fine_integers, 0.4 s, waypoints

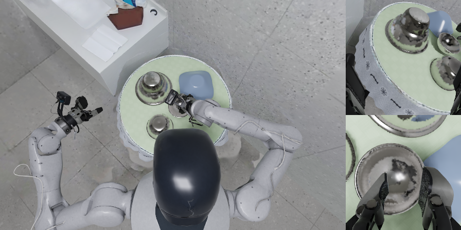R 469 -10 103, 50 46 -73, 83 -50 26, 39. L 415 375 217, 74 -63 -25, -51 -76 40, 110. Camera 43 14 1142, 32 1 -95, 0 -100 -1
46877,-1050,10334,-23749,-15060,-10903,3861,41513,37489,21735,20457,-2868,13512,11025

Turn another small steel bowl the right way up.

48748,-370,10050,-23890,-13113,-10654,3722,43446,35674,20348,19820,-2446,12781,10410
